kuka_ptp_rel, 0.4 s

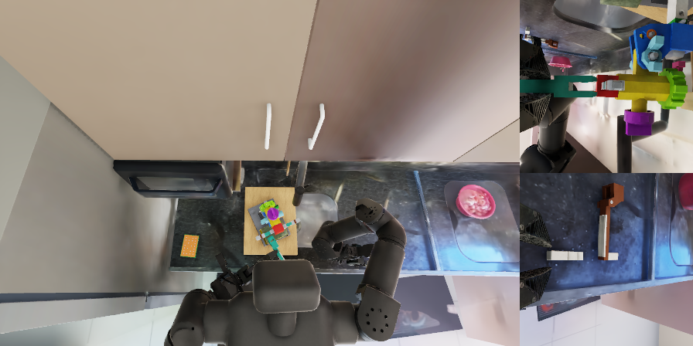R joints -86 -29 146 -106 75 -83 44, 212 -457 43, 0 -76 -65, -100 -2 2, 26. L joints 52 23 -6 -135 92 33 -13, 208 -16 218, 58 -81 -2, 6 1 100, 16. Camera 77 58 1347, 39 -1 -92, 0 -100 1

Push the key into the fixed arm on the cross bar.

R: PTP_REL {A1 1.18, A2 -0.68, A3 4.22, A4 1.39, A5 11.86, A6 5.06, A7 -9.51}
R: GRIP(26.5)
L: PTP_REL {A1 -1.66, A2 3.08, A3 2.42, A4 1.16, A5 2.21, A6 1.87, A7 -0.81}
L: GRIP(0.0)
